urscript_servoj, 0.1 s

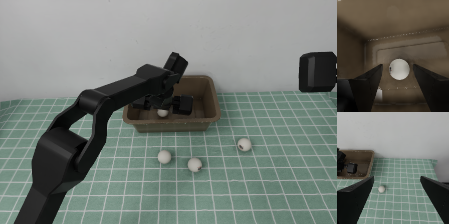R joints 1 70 75 -45 -1 1, 353 -286 306, 76 3 -65, 3 -100 -2, 86. L joints -30 146 125 -44 -17 -18, 534 46 45, 50 5 -86, -10 -99 -12, 55. Camera 25 15 559, 69 2 -73, -1 -100 -3
servoj([0.0243, 1.2266, 1.3027, -0.7808, -0.0133, 0.0118]) # right
rq_move(0) # right
servoj([-0.5298, 2.5529, 2.1862, -0.7631, -0.3024, -0.3221]) # left
rq_move(91) # left

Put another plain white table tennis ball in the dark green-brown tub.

servoj([-0.5486, 2.3443, 2.0071, -0.7706, -0.2583, -0.2799]) # left
rq_move(88) # left
